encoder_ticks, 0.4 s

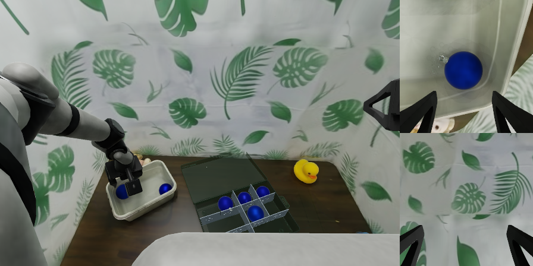R joints 50 71 126 -141 10 -68 -73, 319 -259 516, 79 -2 -61, 2 100 0, 89. L joints -69 32 -113 -56 -23 -21 -40, 432 330 95, -7 27 -96, -54 80 26, 57. Torso joints 720. Base. Camera 62 60 708, 71 0 -71, 1 -100 0
2611,2860,3487,447,2161,1270,1216,89,1264,2407,765,1405,1786,1807,1598,57,720,0,0,2048

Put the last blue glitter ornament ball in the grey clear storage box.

2611,2860,3487,447,2161,1270,1216,89,1291,2396,776,1442,1771,1802,1613,64,720,0,0,2048
